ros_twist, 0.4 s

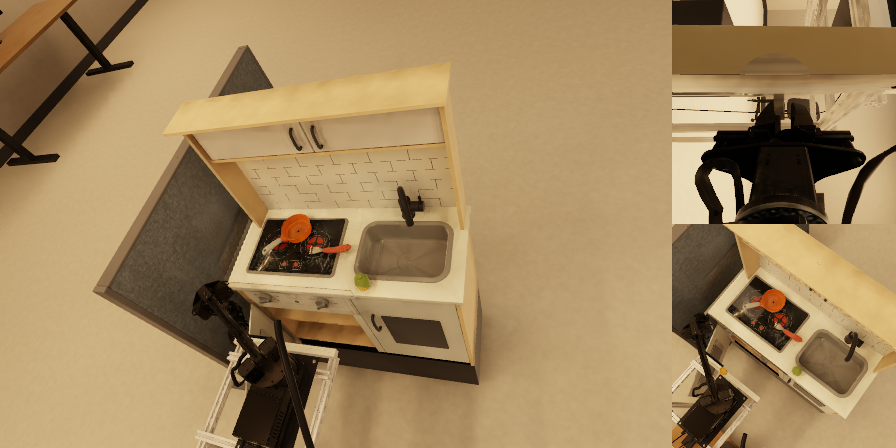R 66 218 -147, -75 -66 -1, -1 0 100, 13. Camera -175 -510 890, 51 42 -75, 27 -91 -32

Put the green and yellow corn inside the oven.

twist: {linear: {x: -0.003, y: -0.005, z: 0.006}, angular: {x: -0.03, y: 0.03, z: -0.01}}
gripper: {position: 0.030}
